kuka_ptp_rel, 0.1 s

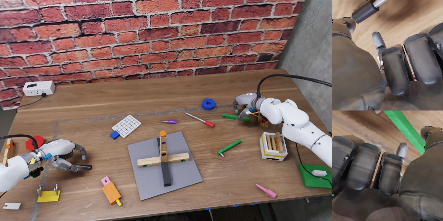R joints -23 -57 -44 -84 -30 -7 24, 651 -359 54, 3 -4 -100, -97 24 -4, 27, tips -57 -147 230, -54 -182 230, -26 -147 132, -5 -150 127, 11 -158 120. L joints 39 56 20 -60 27 -53 -16, 516 331 46, -8 -24 -97, 98 -21 -3, 29, tips -73 149 216, -72 186 217, -34 149 119, -14 153 120, 4 157 115. Camera 41 66 873, 64 -10 -76, -15 -99 0

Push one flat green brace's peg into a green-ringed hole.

R: PTP_REL {A1 0.06, A2 0.42, A3 0.13, A4 0.47, A5 0.17, A6 -0.75, A7 0.12}
R: GRIP(28.9)
L: GRIP(32.4)
